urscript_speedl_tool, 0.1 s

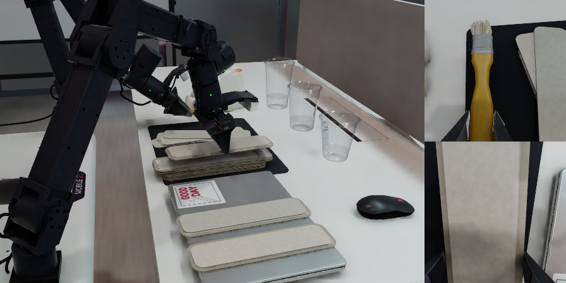R 17 409 927, 24 97 7, 31 0 -95, 69. L -68 432 1192, 80 59 11, 14 0 -99, 22. Camera 475, 0 40 92, 100 0 0

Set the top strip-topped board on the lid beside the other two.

speedl(in_tool([0.028, 0.094, -0.056, 0.00, 0.00, 0.00]), a=5) # right
rq_move(72) # right
speedl(in_tool([0.000, 0.000, 0.000, 0.00, 0.00, 0.00]), a=5) # left
rq_move(255) # left
